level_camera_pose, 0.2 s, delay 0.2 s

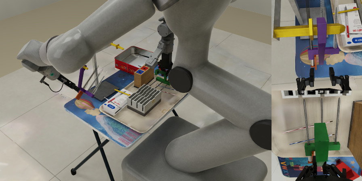R 149 780 1165, 3 100 4, -80 0 60, 10. L -274 726 977, 37 82 43, 76 0 -65, 31. Camera 860, 0 61 80, 100 0 0
R537695541503600504420500560010 L432682494537582543576500435031

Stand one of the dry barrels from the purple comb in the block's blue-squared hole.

R537695541503600504420500560000 L434684497537582543576500435022
